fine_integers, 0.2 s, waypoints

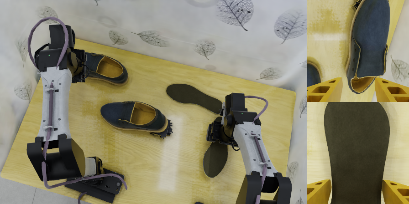R 266 -151 45, -4 3 -100, 13 -99 -3, 55. L 307 375 187, 30 13 -95, 91 25 32, 35. Camera 29 23 1051, 27 9 -96, 32 -95 0
26638,-15068,4488,-31024,-2078,533,5542,30697,37467,18726,17756,23568,4322,3501

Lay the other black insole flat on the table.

26694,-17309,5615,-31417,2140,-363,5052,30697,37466,18727,17772,23569,4300,3568
